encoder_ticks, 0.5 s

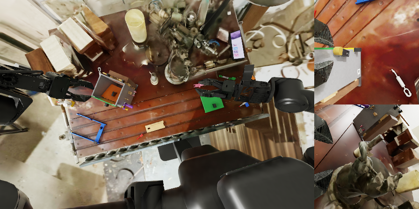R joints -32 -89 62 -140 -92 9 0, 335 -99 133, 42 76 -49, 61 -64 -46, 53. L joints 41 132 2 -61 -131 60 72, 424 432 208, -15 -26 -95, 80 -60 4, 31. Camera 288 136 700, 1 1 -100, -25 -97 -1
1689,1031,2748,453,1001,2148,2051,53,2512,3550,2076,1354,558,2730,2870,31

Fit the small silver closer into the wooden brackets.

1733,720,2905,469,1078,1880,2266,55,2511,3573,2039,1360,578,2751,2851,32
